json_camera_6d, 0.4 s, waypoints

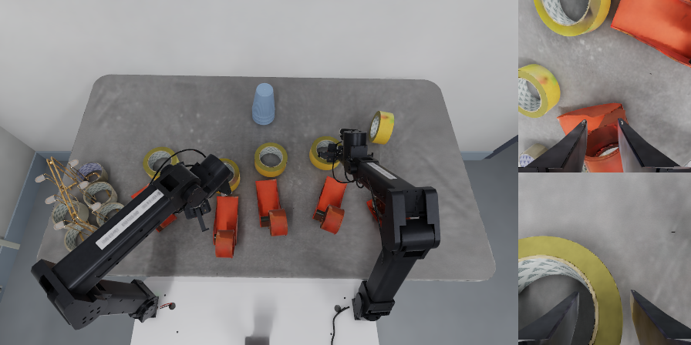R 279 -75 1001, 3 -26 96, 100 6 -1, 38. L -172 66 756, -20 13 97, 33 94 -6, 22. Camera 907, 1 -42 -91
{"right": {"position": [0.279, -0.075, 1.001], "rotation": [0.051, -0.963, -0.265, 0.998, 0.057, -0.015], "gripper": 0.038}, "left": {"position": [-0.172, 0.066, 0.756], "rotation": [0.924, -0.308, 0.226, 0.329, 0.943, -0.057], "gripper": 0.022}}

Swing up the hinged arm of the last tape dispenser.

{"right": {"position": [0.284, -0.066, 0.944], "rotation": [0.027, -0.965, -0.260, 1.000, 0.026, 0.007], "gripper": 0.039}, "left": {"position": [-0.088, 0.080, 0.751], "rotation": [0.929, -0.370, 0.015, 0.370, 0.927, -0.068], "gripper": 0.023}}
